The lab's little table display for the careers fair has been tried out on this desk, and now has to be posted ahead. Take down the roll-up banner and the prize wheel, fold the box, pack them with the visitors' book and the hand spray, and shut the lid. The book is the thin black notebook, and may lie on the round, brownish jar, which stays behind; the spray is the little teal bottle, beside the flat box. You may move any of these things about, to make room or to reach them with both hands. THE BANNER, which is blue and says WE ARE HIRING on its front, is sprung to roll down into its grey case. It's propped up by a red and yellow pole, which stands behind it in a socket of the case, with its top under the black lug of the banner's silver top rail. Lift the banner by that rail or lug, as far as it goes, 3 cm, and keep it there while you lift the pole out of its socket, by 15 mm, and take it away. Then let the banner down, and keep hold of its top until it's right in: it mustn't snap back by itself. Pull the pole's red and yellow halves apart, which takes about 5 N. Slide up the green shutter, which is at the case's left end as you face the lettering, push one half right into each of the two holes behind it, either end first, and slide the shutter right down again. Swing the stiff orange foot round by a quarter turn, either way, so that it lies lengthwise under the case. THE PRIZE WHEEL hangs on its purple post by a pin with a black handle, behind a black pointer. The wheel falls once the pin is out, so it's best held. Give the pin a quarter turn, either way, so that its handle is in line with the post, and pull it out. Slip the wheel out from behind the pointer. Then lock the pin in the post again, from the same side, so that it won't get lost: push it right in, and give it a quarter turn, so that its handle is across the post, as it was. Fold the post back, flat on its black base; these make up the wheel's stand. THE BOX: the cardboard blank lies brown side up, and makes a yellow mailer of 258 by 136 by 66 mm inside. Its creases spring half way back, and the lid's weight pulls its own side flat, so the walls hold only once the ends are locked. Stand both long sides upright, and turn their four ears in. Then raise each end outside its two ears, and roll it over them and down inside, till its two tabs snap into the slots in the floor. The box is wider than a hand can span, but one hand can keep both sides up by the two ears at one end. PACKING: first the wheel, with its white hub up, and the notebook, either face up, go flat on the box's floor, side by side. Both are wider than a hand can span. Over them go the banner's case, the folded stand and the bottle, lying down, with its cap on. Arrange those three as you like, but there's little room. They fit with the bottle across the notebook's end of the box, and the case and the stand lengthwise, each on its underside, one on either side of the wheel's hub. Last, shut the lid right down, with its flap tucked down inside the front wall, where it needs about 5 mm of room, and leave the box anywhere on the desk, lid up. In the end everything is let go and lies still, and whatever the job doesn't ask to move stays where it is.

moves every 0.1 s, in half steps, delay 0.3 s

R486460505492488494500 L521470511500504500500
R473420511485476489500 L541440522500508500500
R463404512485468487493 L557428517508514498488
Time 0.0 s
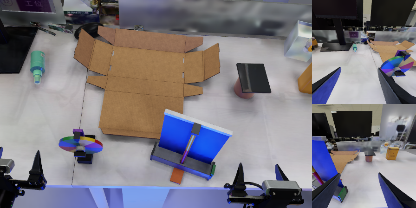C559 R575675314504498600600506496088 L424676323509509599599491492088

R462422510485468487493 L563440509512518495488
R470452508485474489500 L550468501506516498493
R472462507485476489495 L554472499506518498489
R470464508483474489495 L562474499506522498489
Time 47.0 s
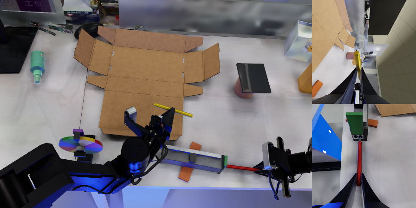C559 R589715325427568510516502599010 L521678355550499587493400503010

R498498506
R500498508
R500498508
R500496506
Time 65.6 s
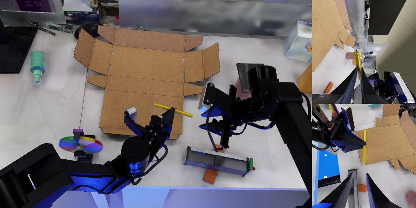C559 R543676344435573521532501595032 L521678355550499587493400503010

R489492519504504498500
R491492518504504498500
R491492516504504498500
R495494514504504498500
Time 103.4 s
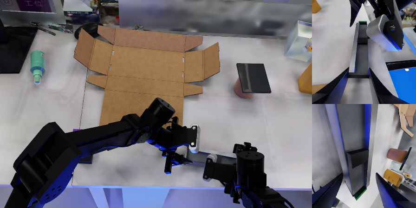C559 R576706328508572569515431570075 L543705334580559486487494401045

R501504488
R500506494
R500506496
R500506496
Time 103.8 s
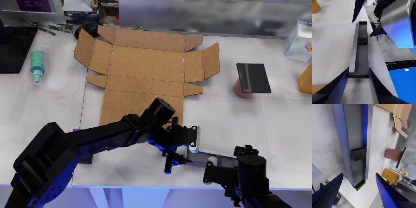C559 R574702326507571570514429569075 L543705334580559486487494401045

R500504496
R500504496
R500504498
hold
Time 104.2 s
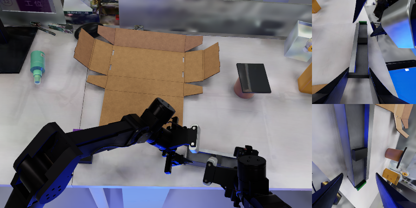C559 R574703325507571570515430570075 L543705334580559486487494401045

hold
hold
hold
L498500500500500500524
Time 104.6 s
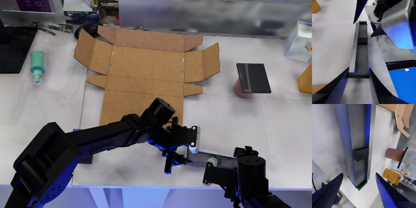C559 R574703325507572570515430570075 L543705334580559486487494401045

L498500500500500500524
L500498502502500500521
L507480520508498494500
L507474526510498491500
L505478522508498492500
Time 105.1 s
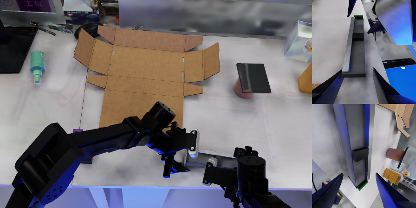C559 R574703325507572569515430570075 L542709330577562482486490402065

L503484514506498496500
L478470509
L454458508
L438450507500498500500
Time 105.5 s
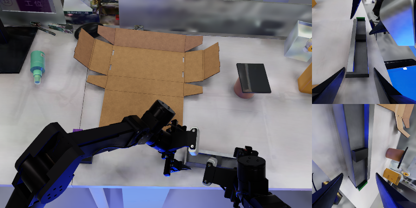C559 R574703325507572570515430570075 L542708332578560484486492401067

L456474506
R500496500 L457480488498488502500
R500492500 L450476471496478502500
R500492500 L453470478498474502500
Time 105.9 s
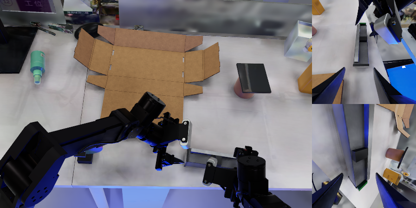C559 R574703325507571570515430570075 L536700334579559486487494401067

R498476500496498504500 L459470482500468500495
R496462500492498506500 L457480474498460502495
R492464500489496511500 L453478472496454504494
R492478498485496513500 L453472482498452502500
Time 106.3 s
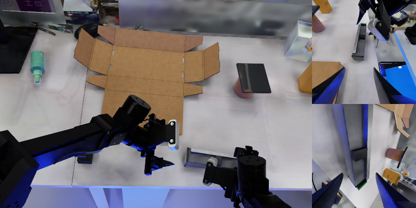C559 R574702325507572569515431570075 L526694331580559495499493400067

R490492497481494515500 L449474489498452502494
R488498497481494515500 L447478491496452502500
R486502497481492515500 L448478493496452502495
R486502499481492515500 L444480495496452502500
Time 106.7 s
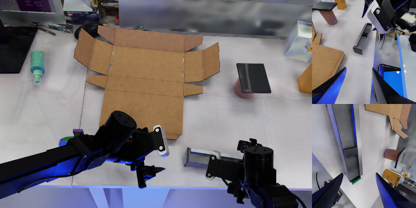C559 R574697326503575566518434573075 L518689326579561512521493402061

R486502499481492515500 L442482495494452504495
R486502499481492517500 L440484495494452504500
R486500497481492517500 L438484495494452504500
R486500499481492517500 L436486497494450506500
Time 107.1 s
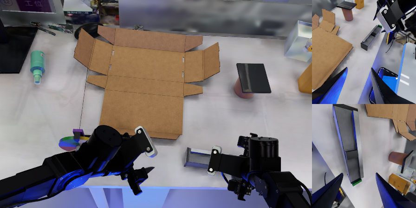C559 R572697327494582556522446581075 L506683323571561535549492413054

R486500497479492517500 L436486499494450506500
R486500497479492517500 L434486499494450506500
R484500495481492517500 L432482502496450506494
R484500495481492517500 L432480502496450504494
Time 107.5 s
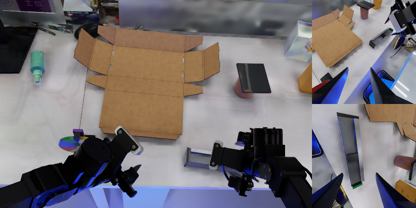C559 R571697328485587547524458587075 L495677321559563551570491430052

R484498497481492517496 L432480506496450504495
R486498497481492519500 L430480508496452506500
R484498495481492519500 L429478512498450506500
R484498493479492519500 L429478514498450506500
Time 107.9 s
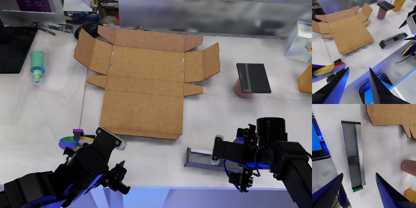C559 R569698328476590536525470592075 L484673320542565563587491452046

R484496493481492517500 L431480518498454506500
R486496493485494515500 L439484519500460506500
R488496493487494515500 L449488519500468506500
R490496493491496513500 L463492514500478506500
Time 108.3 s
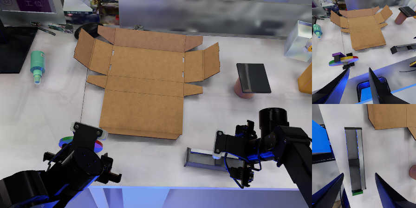C559 R567699329467591525524483595072 L472668321523567571597491477045

R490496493493496510500 L471498516500482506500
R490494495492496508500 L475502519502484506500
R490494495492496508500 L475504519502484506500
R490496495493496510500 L477502519502486506500
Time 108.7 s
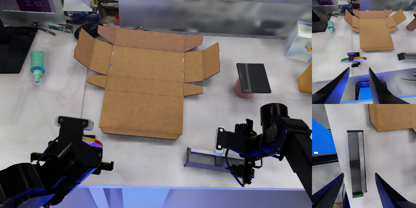C559 R567699329462590518523490597072 L465666323512568572599491492045

R490496493495496510500 L479502517502486506500
R492494494494496508500 L479502517502488506500
R492494494494496508500 L479502517502488506500
R492494494494498508500 L483500515502490506500
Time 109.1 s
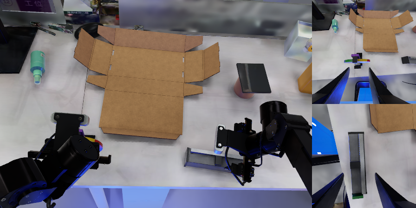C559 R566699329459590515523494597072 L462666326507569572600492498045

R492494492496498508500 L488498509502492506500
R492494492496498506500 L490498507504494506500
R496496496 L488500505504494506500
R498496498 L488500507502494506500
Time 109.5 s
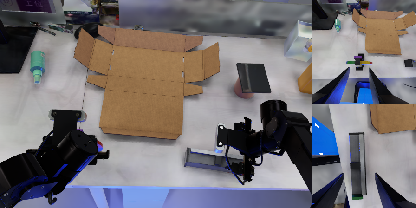C559 R566700330458590513522496597072 L460667327504569572600492502045

L488500507502494506500
L492502502
L494500502
L496500500
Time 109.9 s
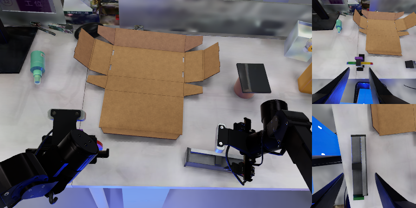C559 R565699329455589512521498598072 L460667328502568573600493504045

L498500500
hold
hold
hold
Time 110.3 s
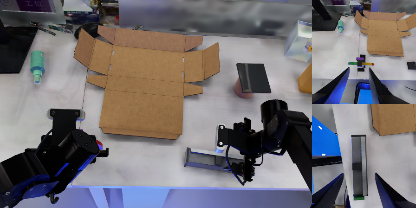C559 R565699329455589511521498598072 L459666328500568573600494505045

hold
R490522501500498500500 L499514518
R480542501 L498530534502502500500
R474556503500496500500 L502540544
R474554505502496500500 L506540544500508496500
R484534507 L510522530500506496500
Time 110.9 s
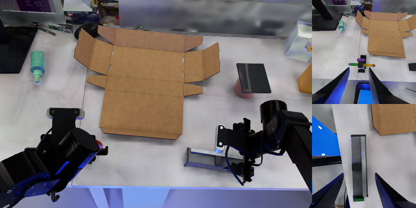C559 R564701329455589511520499598072 L458668330498568574600495507045

R494514504 L511508511500506496500
R498502504502502500460 L510500501500504498460
R500502500500502500460 L508500500500504498460
R500502500500502500460 L506500500500504498469
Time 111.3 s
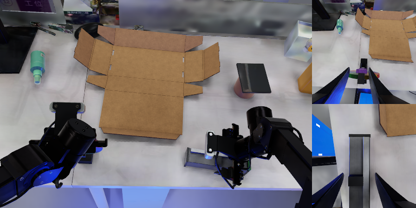C559 R560709329455589510517498598072 L457674337499568574600495506045

R500502500500502500460 L506502500500504498477
R500502500500502500460 L506502500500502498477
R500502500500502500460 L506500500500502498477
R524490505500508500490 L483484513500498498490
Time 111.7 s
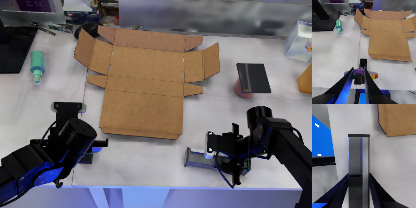C559 R560709329454588510518498598044 L457674337499568574600495505024

R549478509500514500490 L461466524
R548476507500512500490 L461464524502496500490
R547478512502508500490 L452468533506494502490
R547480514504508502490 L442478543506492502490
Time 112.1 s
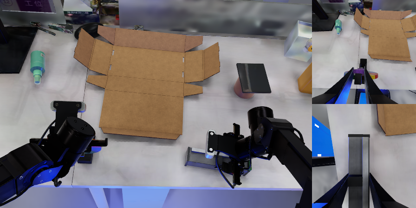C559 R562709329455589511521499598044 L456674338501569573600494505024

R555482515504512502490 L434480547506490502490
R559486517504512504490 L435478551510492501490
R559488517502512504490 L439478553510494499490
R559488517502512504490 L439478553510494499490
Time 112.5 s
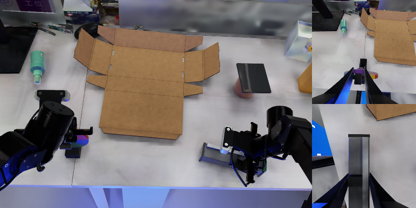C559 R573707330458589515531499595044 L446672342497571571599495509024

R557486515504512504490 L439480551508494502490
R559486517504512504490 L437478553508494500490
R559486517504512504490 L439478553508494500490
R559486517506512504490 L439476553510494501490
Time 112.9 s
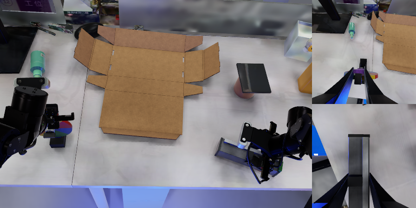C559 R584707332459590518539500592044 L435672349494570571599494513024

R559484517506514504490 L437476553510494501490
R557484517504514504490 L437476551510494501490
R557484519504514504490 L435476553510492501490
R559486519504514506490 L437476553510494501490
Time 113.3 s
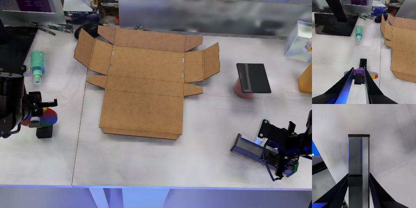C559 R598707334462590523550499587044 L422673358491571570598494519024

R559486517506514504490 L437476553510494501490
R559484517506514504490 L435474553510494503490
R559482519506514504490 L435474553508494504490
R559484519506514504490 L435474551508494504490
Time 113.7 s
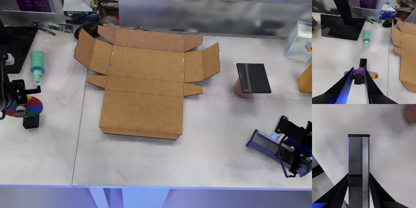C559 R611707336465590527559499581044 L410673365488571569597493524024

R559484517504514506490 L435474551508494504490
R559482519504514506490 L434476549508494502490
R557482519506516504490 L434478547508494502490
R549484515506514504490 L440480543508494502490
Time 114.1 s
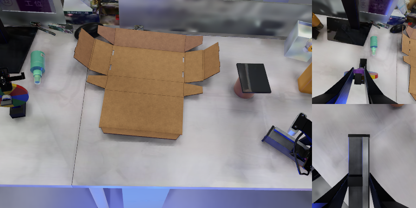C559 R623707338469590530567498574044 L398672373484571569596494528024

R539486514506510504490 L448480539506494504490
R531486514506508504490 L458480534506496504490
R523484513506506504490 L465480530506498504490
R517482513506504504490 L471480524508498502490
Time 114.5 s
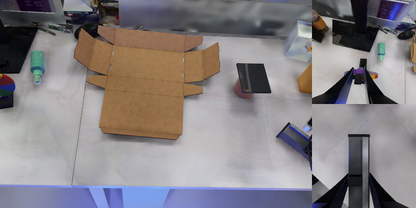C559 R633707340471590533574498568044 L387673380482570569594493532024

R511482511506502504490 L479480519508498502490
R509488510506502504490 L487484515508498504490
R507492510506502504490 L491488513506500504490
R507494510506502504490 L491494511506500504490
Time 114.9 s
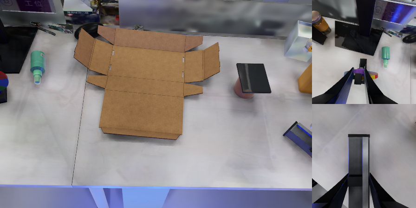C559 R639708341473590534577499564044 L380673385480570568594493534024

R511494511506502502490 L493498510506500504490
R513496509 L492502508506498502490
R512498507 L492504506
R510496505 L494504504
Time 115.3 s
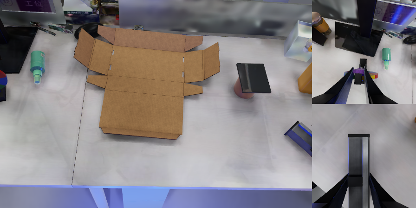C559 R641709341472589536578500562044 L379674386479569569594493534024

R508496504 L494502502
R508496504 L496502500
R508496504 L496504500
R508496504 L496502500
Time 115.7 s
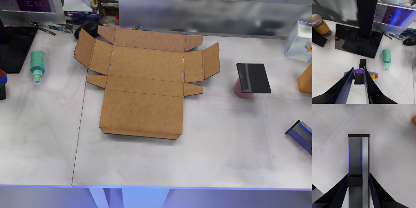C559 R641709342472589537579500562044 L379674387479567571594493534024

R506496504 L496502500
R506496504 L496502498
R504496502 L496502498
R502496502 L496502498
L496502498
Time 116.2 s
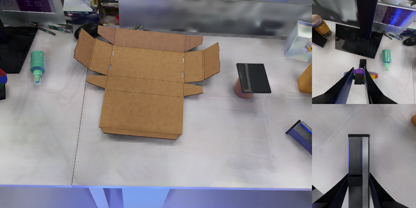C559 R642709342472588537579499561044 L379674387479567571594493534024

L498502498
L498502498
hold
hold
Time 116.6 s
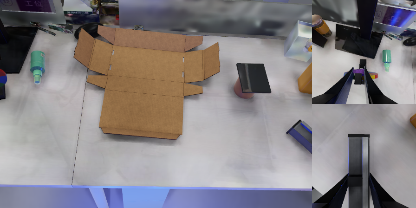C559 R642709342472588537579499562044 L379674387479567571594493534024

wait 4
R498498500500502500524 L498502498498500500521
R498498500500502500524 L498502498498500500521
R498500500502500500521 L498502498498500500518
R498504498 L504494502
R498506496 L506492504
R500504496 L506492504
